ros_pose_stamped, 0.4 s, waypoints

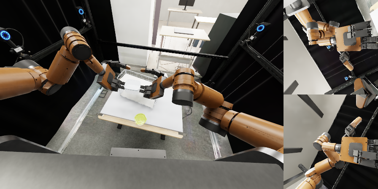R 601 11 403, 28 89 37, 20 -43 88, 150, tips -96 -45 167, -186 -206 105, -164 -229 94, -37 -90 43, -19 -109 36. L 614 94 406, 12 -99 8, -25 -10 -96, 151, tips -94 46 167, -187 207 101, -165 232 93, -37 90 43, -18 109 35. Base. Head 0 50. Camera 96 -4 835, 64 0 -77, 4 -100 3
right_pose: {position: {x: 0.6007, y: 0.0111, z: 0.4032}, orientation: {x: -0.175, y: -0.535, z: -0.827, w: 0.005}}
right_gripper: {position: 0.1500}
right_thumb: {thumb_x: -0.0955, thumb_y: -0.0454, thumb_z: 0.1674}
right_index: {index_x: -0.1863, index_y: -0.2056, index_z: 0.1050}
right_middle: {middle_x: -0.1641, middle_y: -0.2287, middle_z: 0.0942}
right_ring: {ring_x: -0.0369, ring_y: -0.0901, ring_z: 0.0435}
right_little: {little_x: -0.0185, little_y: -0.1090, little_z: 0.0359}
left_pose: {position: {x: 0.6139, y: 0.0941, z: 0.4063}, orientation: {x: 0.127, y: -0.668, z: 0.732, w: 0.052}}
left_gripper: {position: 0.1510}
left_thumb: {thumb_x: -0.0936, thumb_y: 0.0457, thumb_z: 0.1669}
left_index: {index_x: -0.1873, index_y: 0.2075, index_z: 0.1014}
left_middle: {middle_x: -0.1651, middle_y: 0.2317, middle_z: 0.0928}
left_ring: {ring_x: -0.0367, ring_y: 0.0904, ring_z: 0.0431}
left_little: {little_x: -0.0184, little_y: 0.1091, little_z: 0.0347}
base: {forward: 0.0000, left: 0.0000, turn_left: 0.000}
head: {pan: 0.000, tilt: 0.870}

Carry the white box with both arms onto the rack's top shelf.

right_pose: {position: {x: 0.6152, y: 0.0065, z: 0.4037}, orientation: {x: -0.186, y: -0.532, z: -0.826, w: -0.011}}
right_thumb: {thumb_x: -0.0949, thumb_y: -0.0453, thumb_z: 0.1674}
right_index: {index_x: -0.1861, index_y: -0.2056, index_z: 0.1056}
right_middle: {middle_x: -0.1640, middle_y: -0.2287, middle_z: 0.0943}
right_ring: {ring_x: -0.0373, ring_y: -0.0903, ring_z: 0.0428}
right_little: {little_x: -0.0188, little_y: -0.1092, little_z: 0.0355}
left_pose: {position: {x: 0.6329, y: 0.0888, z: 0.4043}, orientation: {x: 0.115, y: -0.671, z: 0.729, w: 0.069}}
left_thumb: {thumb_x: -0.0941, thumb_y: 0.0460, thumb_z: 0.1668}
left_ring: {ring_x: -0.0367, ring_y: 0.0905, ring_z: 0.0431}
left_little: {little_x: -0.0187, little_y: 0.1093, little_z: 0.0343}
